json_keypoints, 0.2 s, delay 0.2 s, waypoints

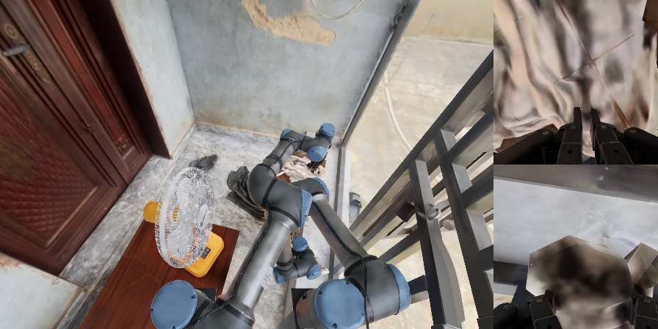R 321 -345 -292, -5 -34 -94, 99 -11 -1, 56. L 718 -354 97, 0 1 -100, 60 -80 -1, 9. Camera -103 27 1153, 63 0 -77, 0 -100 0
{"right": {"points": [326.2, -303.7, -179.3, 282.8, -340.4, -291.7, 358.5, -348.9, -292.3]}, "left": {"points": [717.8, -354.9, 217.4, 726.2, -365.8, 97.3, 709.0, -342.8, 97.4]}}

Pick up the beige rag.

{"right": {"points": [326.3, -303.7, -179.5, 302.6, -342.7, -292.0, 338.8, -346.8, -292.3]}, "left": {"points": [717.8, -355.2, 217.1, 725.5, -364.7, 97.0, 710.7, -344.7, 97.1]}}
